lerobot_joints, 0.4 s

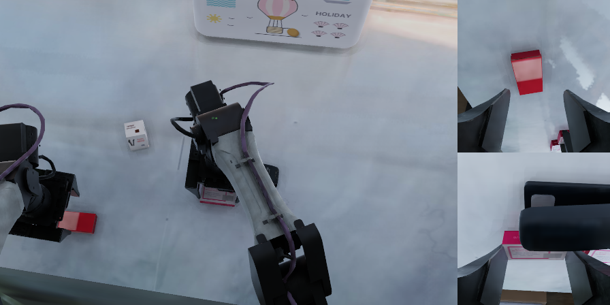R joints 30 149 137 -73 0 28, 412 33 23, 8 4 -100, 4 -100 -3, 66. L joints 16 98 63 -45 -3 -74, 320 294 53, 16 9 -98, 99 0 16, 64. Camera 47 -45 1033, 41 7 -91, 16 -99 0
{"right_j1.pos": 30.4, "right_j2.pos": 148.7, "right_j3.pos": 136.6, "right_j4.pos": -72.8, "right_j5.pos": 0.4, "right_j6.pos": 28.3, "right_grip.pos": 76, "left_j1.pos": 15.9, "left_j2.pos": 98.0, "left_j3.pos": 63.1, "left_j4.pos": -45.0, "left_j5.pos": -2.6, "left_j6.pos": -73.9, "left_grip.pos": 73}

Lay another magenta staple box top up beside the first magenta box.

{"right_j1.pos": 30.3, "right_j2.pos": 150.4, "right_j3.pos": 137.8, "right_j4.pos": -77.5, "right_j5.pos": 0.0, "right_j6.pos": 29.9, "right_grip.pos": 28, "left_j1.pos": 17.3, "left_j2.pos": 100.8, "left_j3.pos": 64.7, "left_j4.pos": -47.4, "left_j5.pos": 0.1, "left_j6.pos": -75.8, "left_grip.pos": 73}
